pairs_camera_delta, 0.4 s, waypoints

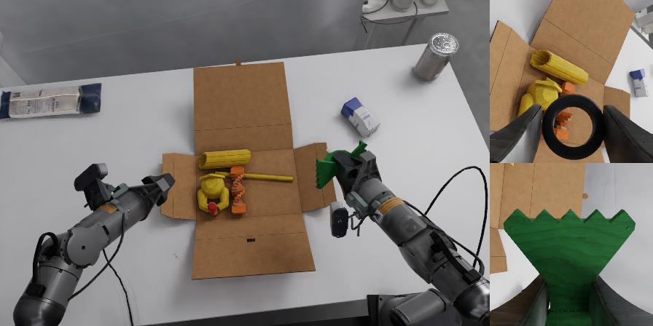R 185 2 718, -41 -58 70, -14 -72 -68, 27. L -167 44 716, 39 -38 84, 73 -44 -53, 43. Camera 875, -3 -43 -90

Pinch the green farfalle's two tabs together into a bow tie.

R: position x=-36 y=+8 z=-34 rotation rx=+9.3 ry=-11.7 rz=-4.5 grip=-27 | L: position x=+44 y=-13 z=-32 rotation rx=-3.8 ry=+13.4 rz=+0.5 grip=-43
